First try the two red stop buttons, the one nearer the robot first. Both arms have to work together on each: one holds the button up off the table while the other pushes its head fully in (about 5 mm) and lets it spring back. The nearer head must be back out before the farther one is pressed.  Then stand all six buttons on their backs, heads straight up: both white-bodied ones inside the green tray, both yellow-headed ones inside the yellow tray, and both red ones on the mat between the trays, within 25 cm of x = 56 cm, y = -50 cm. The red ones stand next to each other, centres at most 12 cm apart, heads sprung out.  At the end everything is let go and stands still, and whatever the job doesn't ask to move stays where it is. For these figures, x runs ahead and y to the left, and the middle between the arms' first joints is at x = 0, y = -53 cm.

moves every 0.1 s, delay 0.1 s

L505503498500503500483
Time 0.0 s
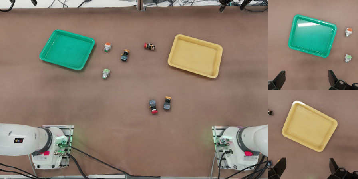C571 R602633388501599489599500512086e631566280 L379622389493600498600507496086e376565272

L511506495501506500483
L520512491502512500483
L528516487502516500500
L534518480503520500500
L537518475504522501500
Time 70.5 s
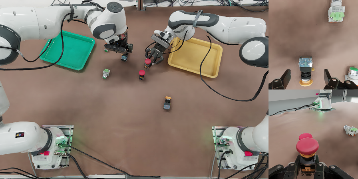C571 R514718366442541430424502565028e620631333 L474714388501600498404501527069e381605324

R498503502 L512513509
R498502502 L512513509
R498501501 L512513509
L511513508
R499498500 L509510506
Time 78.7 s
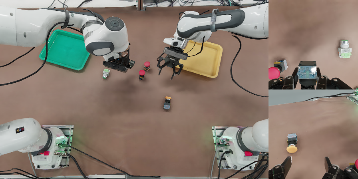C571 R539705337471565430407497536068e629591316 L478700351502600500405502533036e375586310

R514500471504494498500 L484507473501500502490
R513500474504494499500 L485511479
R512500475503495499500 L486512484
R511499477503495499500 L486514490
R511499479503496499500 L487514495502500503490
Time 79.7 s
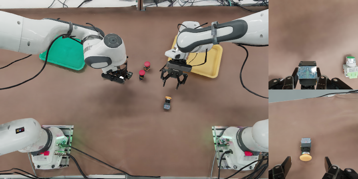C571 R545708324481570431403499526068e628584310 L475711342501600498406501533036e376585309

R507503483502496500500 L496513499
R507504483502496500500 L497513500
R507505484502496499500 L497514500
R505507487502497499500 L498515500
R503508490502498500500 L499515499
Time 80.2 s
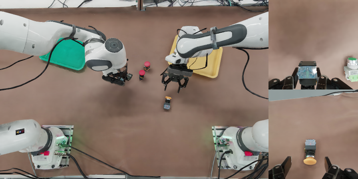C571 R547711319485572432402500521068e628583309 L474716342499600501406499533036e378586310

R501506492 L500512498
R500505494 L500511498
R500504495 L500510499
R499504496 L500510500
R499503496 L500510500
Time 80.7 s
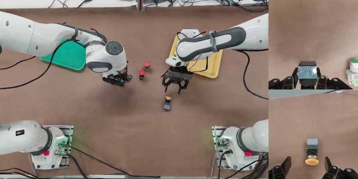C571 R548713318486573433402500521068e628583309 L474720342499600500406499533036e379588312

R498502496 L501510500
R498502496 L501507500
R498501496 L501504500
R498501496 L501502501
R498501496 L501501502
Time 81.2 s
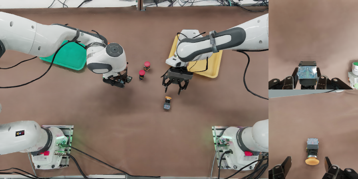C571 R548714317486573433402500521068e628583309 L474723341499600500406499533036e380589313

R498501496 L501501502
R498501496 L501501502
R498501497 L501501502
R498501498 L501501502
R498500499
R498500499 L502500501
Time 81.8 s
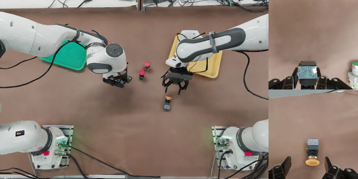C571 R548714317486573433402500520068e628583309 L474723341499600500406499533036e380589313

R498500499 L502500501
R498500499
R498500499
R498500499
R498500499
R498500499
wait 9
R497502498 L499502500
R494505494500502500500 L499504500
R492510489 L499508500
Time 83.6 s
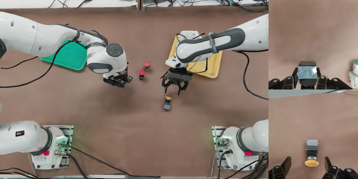C571 R547714316486573433402499520068e628583309 L474723342499600500406499533036e381590314

R492513485500503499500 L500511500
R493513482500503499500 L501513500
R494513482500503498500 L502513499
R494511483499503498500 L503512499
R494510484499503498500 L504510500
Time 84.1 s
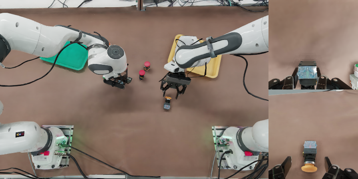C571 R545719312484573433402498521068e628585311 L473727342498600501406498533036e382592315

R494509485499503498500 L504508500
R494509485499502498500 L504506501
R494509485500502498500 L503503500
R494509485500502498500 L503502500
R495509484500503498500 L503502500
